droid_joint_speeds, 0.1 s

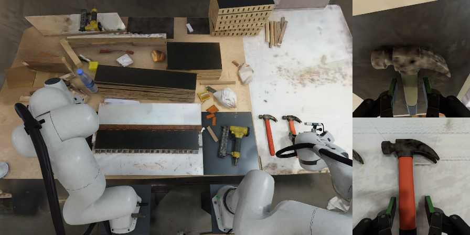R joints 68 -44 -131 -139 -5 181 -68, 356 -702 12, 55 0 -84, -1 -100 0, 54. L joints 10 31 23 -121 3 132 38, 392 590 23, -38 5 -92, -13 -99 0, 49. Camera 53 12 1137, 34 -1 -94, 0 -100 1

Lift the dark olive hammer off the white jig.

[-0.37, 0.29, 0.43, -0.14, 0.02, -0.29, 0.05, 0.40, 0.02, 0.00, -0.02, 0.01, 0.00, -0.01, -0.01, 0.59]
